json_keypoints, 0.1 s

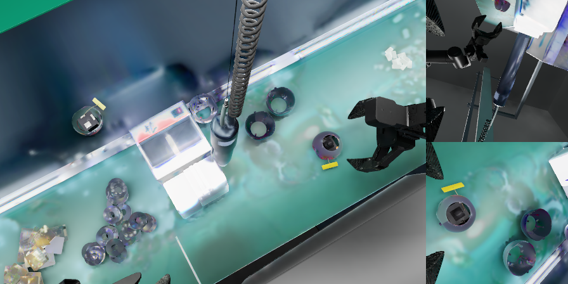R 212 -318 62, 27 38 -89, 82 -57 0, 95. L 160 155 213, 25 -94 24, 29 31 91, 94. Camera 168 50 948, 20 -11 -97, -48 -88 0
{"right": {"points": [179.8, -363.4, 168.5, 164.8, -285.0, 62.2, 258.8, -350.5, 62.3]}, "left": {"points": [130.1, 268.2, 184.6, 176.7, 173.0, 264.8, 143.3, 138.0, 161.4]}}

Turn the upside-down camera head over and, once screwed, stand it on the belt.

{"right": {"points": [184.4, -357.7, 141.9, 169.7, -278.9, 35.8, 263.5, -344.7, 35.7]}, "left": {"points": [130.4, 268.2, 184.8, 177.0, 173.1, 265.2, 143.6, 138.0, 161.3]}}
